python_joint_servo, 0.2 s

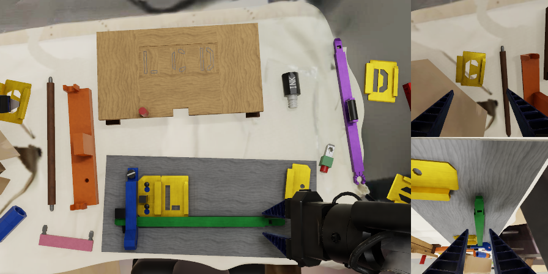R joints -25 -72 53 -124 -73 46 47, 208 -135 52, -1 45 -89, -100 -1 1, 36. L joints -36 63 -29 -77 72 71 80, 432 377 70, 22 -12 -97, -5 -99 11, 88. Camera 304 1 749, 10 -3 -100, 0 -100 3
right.servo_j([-0.432, -1.256, 0.927, -2.167, -1.277, 0.795, 0.817])
right.gripper.move(0.036)
left.servo_j([-0.632, 1.103, -0.514, -1.344, 1.265, 1.233, 1.401])
left.gripper.move(0.088)

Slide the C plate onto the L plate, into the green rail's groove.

right.gripper.move(0.035)
left.servo_j([-0.650, 1.082, -0.524, -1.285, 1.259, 1.217, 1.462])
left.gripper.move(0.089)
